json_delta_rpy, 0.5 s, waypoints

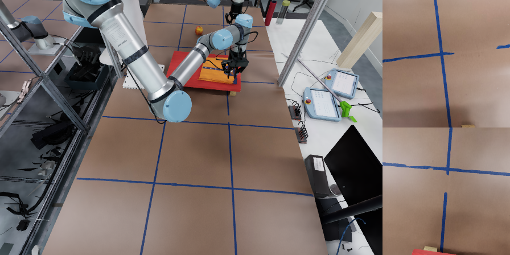R 578 -255 251, 0 0 -100, -100 -7 0, 33. L 619 265 253, 0 0 -100, 99 -10 0, 33. Camera 400 -1130 979, -3 57 -82, 100 6 0

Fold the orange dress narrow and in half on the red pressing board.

{"done": true}
